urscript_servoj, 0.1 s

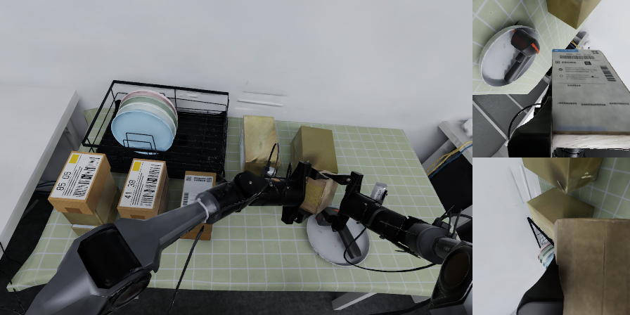R joints -35 89 -29 92 54 -20, 329 -317 183, 78 43 -45, -58 23 -78, 73. L joints -53 132 -109 -76 23 -40, 307 -285 208, 16 -90 -40, 59 -23 78, 76. Camera 0 4 765, 60 -16 -79, -12 -99 11
servoj([-0.6136, 1.5541, -0.5119, 1.6011, 0.9397, -0.3469]) # right
rq_move(68) # right
servoj([-0.9264, 2.3120, -1.9052, -1.3238, 0.3953, -0.6988]) # left
rq_move(60) # left

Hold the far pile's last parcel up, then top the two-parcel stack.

servoj([-0.6136, 1.5541, -0.5132, 1.6011, 0.9397, -0.3448]) # right
rq_move(0) # right
servoj([-0.9267, 2.3128, -1.9071, -1.3202, 0.3953, -0.7025]) # left
rq_move(163) # left
